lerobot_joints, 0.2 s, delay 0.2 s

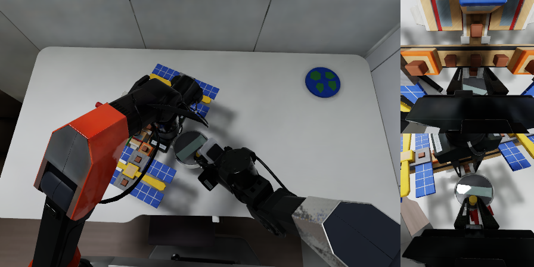R joints 44 118 -44 -44 3 -5, 313 34 105, 50 64 -58, 79 -61 1, 15. L joints -32 135 -108 59 6 -99, 363 122 74, 3 7 -100, 93 -37 0, 38. Camera 178 23 690, 32 2 -95, 8 -100 0
{"right_j1.pos": 44.4, "right_j2.pos": 118.3, "right_j3.pos": -44.3, "right_j4.pos": -43.6, "right_j5.pos": 2.8, "right_j6.pos": -4.6, "right_grip.pos": 16, "left_j1.pos": -31.9, "left_j2.pos": 135.2, "left_j3.pos": -108.5, "left_j4.pos": 59.5, "left_j5.pos": 6.3, "left_j6.pos": -99.1, "left_grip.pos": 41}

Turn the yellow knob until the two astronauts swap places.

{"right_j1.pos": 42.1, "right_j2.pos": 118.3, "right_j3.pos": -44.6, "right_j4.pos": -43.4, "right_j5.pos": 4.8, "right_j6.pos": -5.7, "right_grip.pos": 10, "left_j1.pos": -32.0, "left_j2.pos": 135.2, "left_j3.pos": -108.3, "left_j4.pos": 59.3, "left_j5.pos": 6.4, "left_j6.pos": -99.2, "left_grip.pos": 1}
